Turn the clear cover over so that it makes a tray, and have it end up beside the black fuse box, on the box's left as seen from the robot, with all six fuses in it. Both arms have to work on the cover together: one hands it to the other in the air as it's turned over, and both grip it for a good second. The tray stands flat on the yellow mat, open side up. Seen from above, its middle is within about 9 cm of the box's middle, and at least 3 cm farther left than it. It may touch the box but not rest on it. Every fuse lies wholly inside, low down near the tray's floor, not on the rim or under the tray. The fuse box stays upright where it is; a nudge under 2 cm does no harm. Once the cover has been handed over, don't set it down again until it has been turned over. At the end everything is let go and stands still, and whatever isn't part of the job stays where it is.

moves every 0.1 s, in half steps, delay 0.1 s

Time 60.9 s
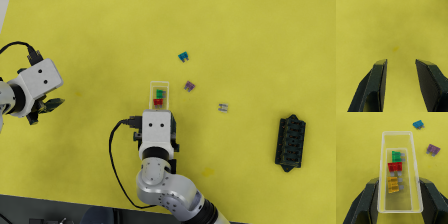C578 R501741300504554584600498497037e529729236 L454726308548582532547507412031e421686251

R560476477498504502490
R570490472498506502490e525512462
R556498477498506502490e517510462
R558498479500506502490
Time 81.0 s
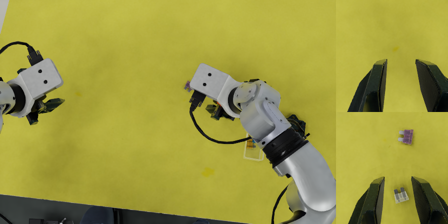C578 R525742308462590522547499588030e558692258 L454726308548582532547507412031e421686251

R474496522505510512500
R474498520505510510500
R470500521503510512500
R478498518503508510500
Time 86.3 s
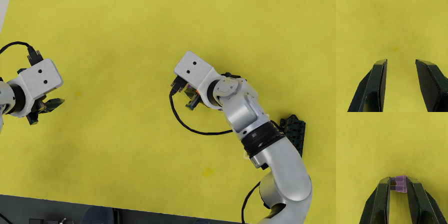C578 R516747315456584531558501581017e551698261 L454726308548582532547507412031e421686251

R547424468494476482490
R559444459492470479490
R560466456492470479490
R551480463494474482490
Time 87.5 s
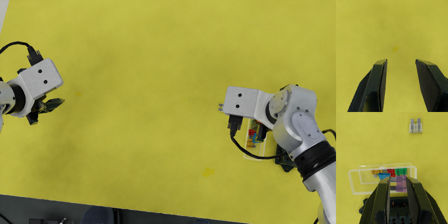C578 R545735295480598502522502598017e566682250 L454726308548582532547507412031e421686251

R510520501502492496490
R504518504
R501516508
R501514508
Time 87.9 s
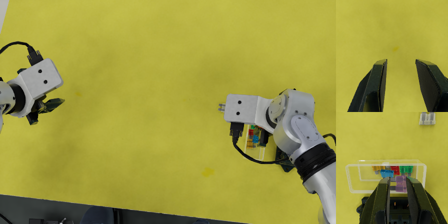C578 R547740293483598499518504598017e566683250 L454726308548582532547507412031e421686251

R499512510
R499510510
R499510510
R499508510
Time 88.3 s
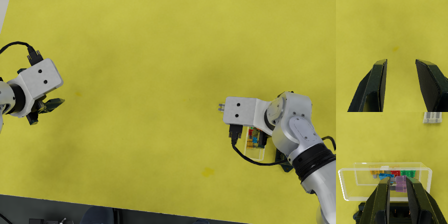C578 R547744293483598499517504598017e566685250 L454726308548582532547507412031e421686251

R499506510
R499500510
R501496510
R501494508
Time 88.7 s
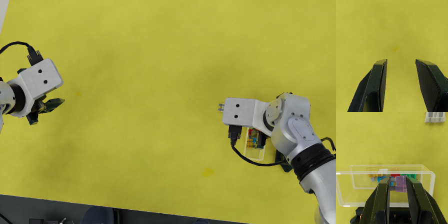C578 R547745293483598500517503598017e566686250 L454726308548582532547507412031e421686251

R499494508
R499494508
R499494508
R499494508
R499494506
R499494506
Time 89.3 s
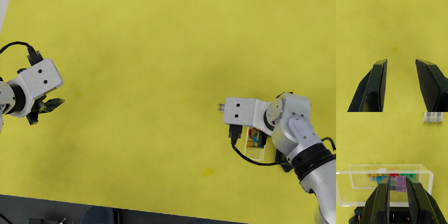C578 R547745294482598500517503598017e566686250 L454726308548582532547507412031e421686251

R498496504
R498496502
hold
hold
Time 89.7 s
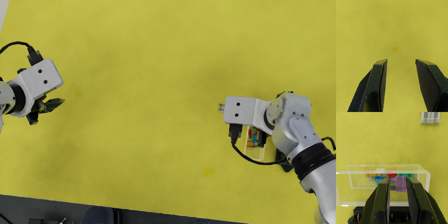C578 R547744294482598501517502598017e566685250 L454726308548582532547507412031e421686251

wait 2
R500482500500502500515
R500464500500502500515
R496452500500500504512
R492452501501500508500
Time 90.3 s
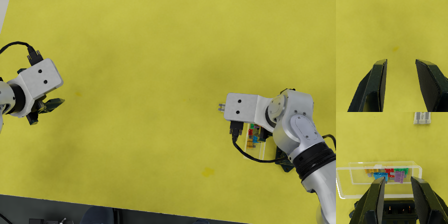C578 R547740295483598503518500598030e566684250 L454726308548582532547507412031e421686251

R477478512502498520500
R464500521503496530500
R453520532504496540500
R453528536506496544500
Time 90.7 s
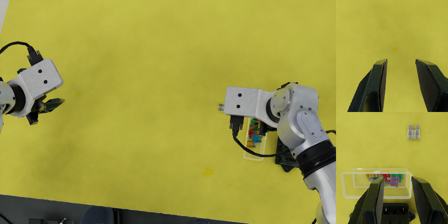C578 R543737297472596504516501599030e565684251 L454726308548582532547507412031e421686251

R466518525505498532500
R472514523504498528500
R472514521504498526500
R468520521502498528500
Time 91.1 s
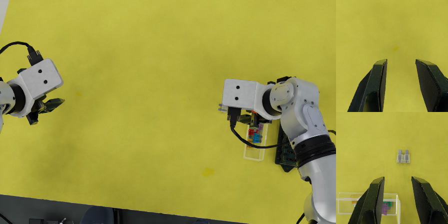C578 R537741302455589506513501599030e563689253 L454726308548582532547507412031e421686251

R481512514502500520500
R488514505501500512500
R492516499501500508500
R488520497499500506500
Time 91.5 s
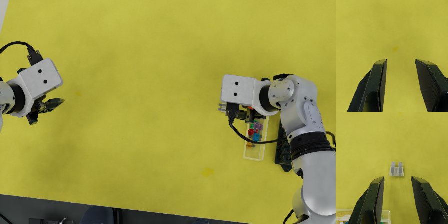C578 R534744305447584506513500599030e560693255 L454726308548582532547507412031e421686251

R490518499
R490518499
R492518499498500504500
R492518497
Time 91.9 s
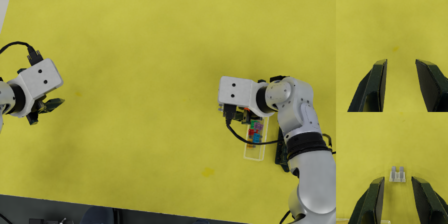C578 R533746305446584507513500599030e559695256 L454726308548582532547507412031e421686251

R496514496
R498508496
R500506496
R500506496
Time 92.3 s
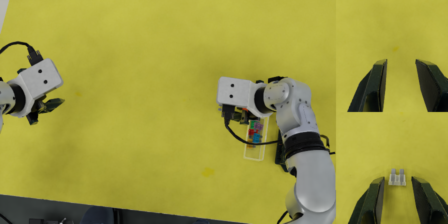C578 R532747305445583507513500599030e558696256 L454726308548582532547507412031e421686251

R498506496
R497506494
R497506494
R500506496
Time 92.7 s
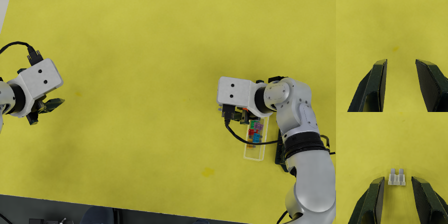C578 R532747305445583507513500599030e558696256 L454726308548582532547507412031e421686251

R500506496498500502470
R500504496498500502470
R500504496498500500483
R500504496498502500484
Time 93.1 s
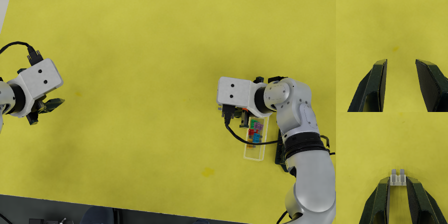C578 R532747305444582507512500599017e558696256 L454726308548582532547507412031e421686251

R502504496498502500484
R505482492498502496490
R509460485497500490490
R519438468496500480490
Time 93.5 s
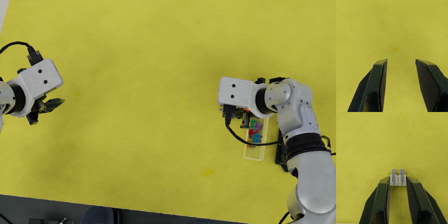C578 R533747304446584507514501599017e560694255 L454726308548582532547507412031e421686251

R523426460498500474490
R533442443495502466490
R534460435495502464490
R528476451496500472490
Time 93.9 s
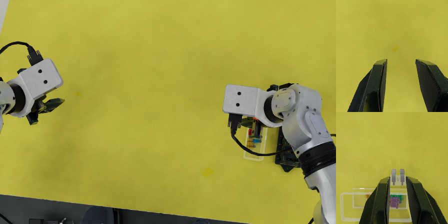C578 R539737296460592504516502599017e566685249 L454726308548582532547507412031e421686251

R528482457498500472490
R531486459499500470490
R527486467502500476490
R517508482503500484490
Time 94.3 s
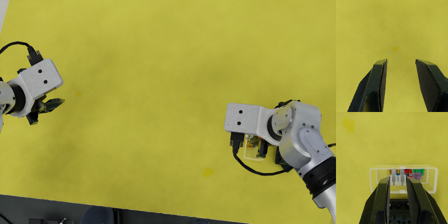C578 R544734287476597501518503598017e569681244 L454726308548582532547507412031e421686251

R512522495503500490490
R510524499503500492490
R504520502
R503518506
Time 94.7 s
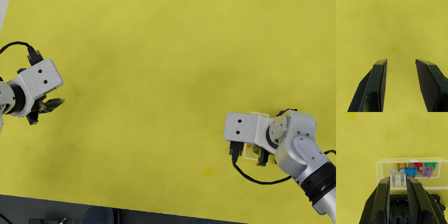C578 R546738285481598500518503598017e570681243 L454726308548582532547507412031e421686251

R503516506
R503514508
R503512510
R503512508
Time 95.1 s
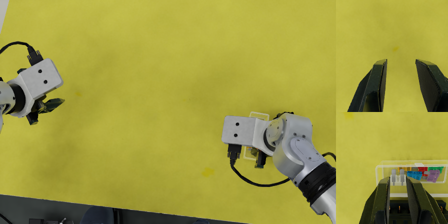C578 R546742284482598500518503598017e570682244 L454726308548582532547507412031e421686251

R503512508
R503508508
R503502510
R505498508
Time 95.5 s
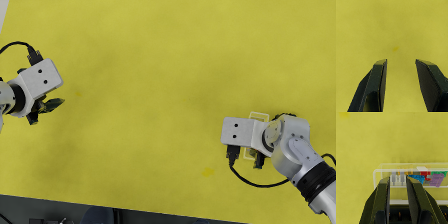C578 R545744284482598500518503598017e570684244 L454726308548582532547507412031e421686251

R503496508
R503496508
R503496508
R503496506
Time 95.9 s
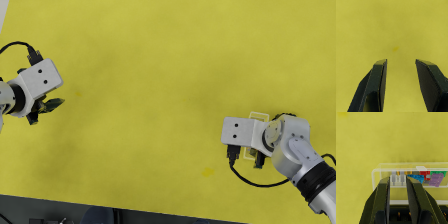C578 R546744284482598500518503598017e570684244 L454726308548582532547507412031e421686251

R500496504
R500496504
R500496504
hold
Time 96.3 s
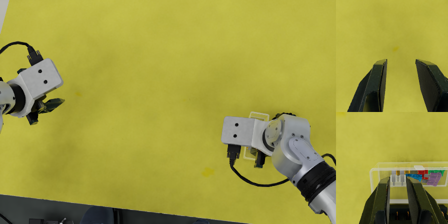C578 R546744285482598501517502598017e570683244 L454726308548582532547507412031e421686251

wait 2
R500478500500500500515
R500460500500500500515
R508446501501500506512
R510444499499500510500
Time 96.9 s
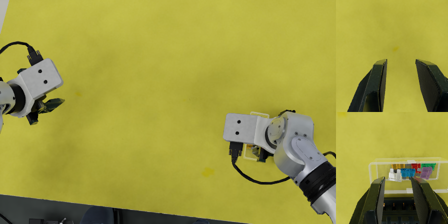C578 R547739286483598503518500598030e570682243 L454726308548582532547507412031e421686251

R530456503502500524500
R545468510505500534500
R553478513506498540500
R544480516507498536500
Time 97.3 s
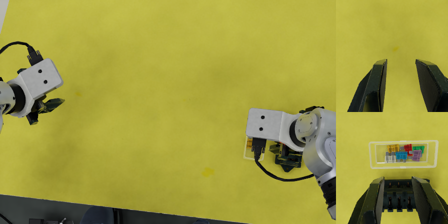C578 R554732287471596504518501598031e572679239 L454726308548582532547507412031e421686251

R537484513507498532500
R521490508504500522500
R517492507504500518500
R516492505501500516500
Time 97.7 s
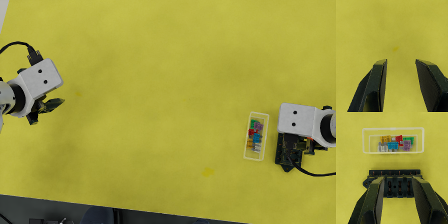C578 R560730289457590507517500599031e572681239 L454726308548582532547507412031e421686251

R516494505502500518500
R514494505501502516500
R514496503501502514500
R514496503501502514500
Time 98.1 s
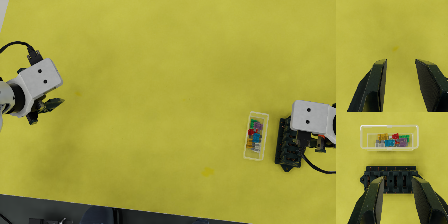C578 R563729290451587507516501599031e571684241 L454726308548582532547507412031e421686251

R514496503501502514500
R512496501501502512500
R506498499501502508500
hold
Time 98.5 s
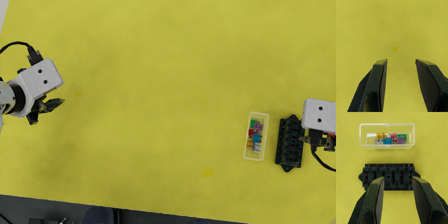C578 R566728290446584508516501599031e570686243 L454726308548582532547507412031e421686251

hold
hold
hold
hold
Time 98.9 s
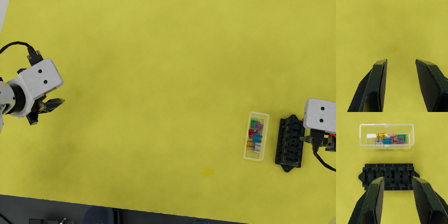C578 R566728290445583509516501599031e570686243 L454726308548582532547507412031e421686251

hold
hold
hold
hold
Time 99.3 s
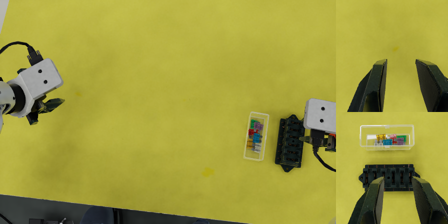C578 R566728290444583509517501599031e570686243 L454726308548582532547507412031e421686251

hold
hold
hold
hold
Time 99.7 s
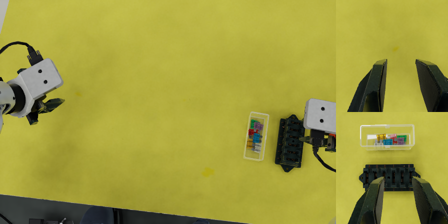C578 R566728290444583509517501599031e570686243 L454726308548582532547507412031e421686251

hold
hold
hold
hold
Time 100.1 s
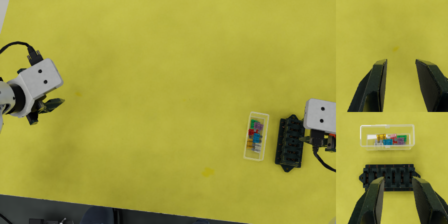C578 R566728290444583509517501599031e570686243 L454726308548582532547507412031e421686251

hold
hold
hold
hold
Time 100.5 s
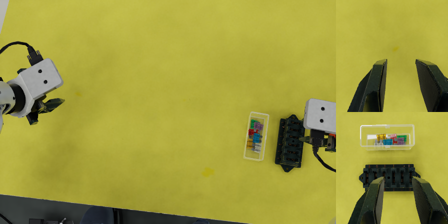C578 R566728290444583509517501599031e570686243 L454726308548582532547507412031e421686251

done
